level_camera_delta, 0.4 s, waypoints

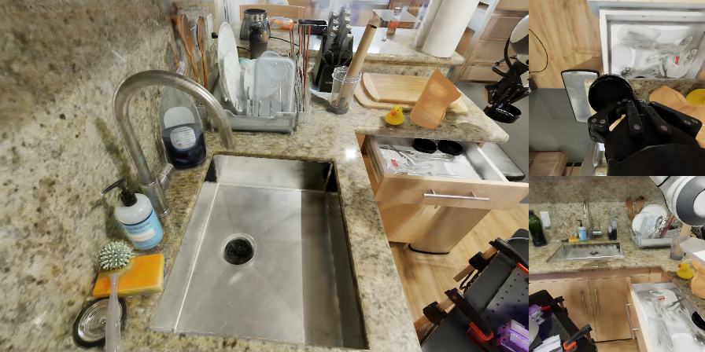R 770 410 782, -1 98 17, -100 -2 9, 8. Camera 680, 2 68 73, 100 -2 0

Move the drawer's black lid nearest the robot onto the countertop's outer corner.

R517565568495501498492
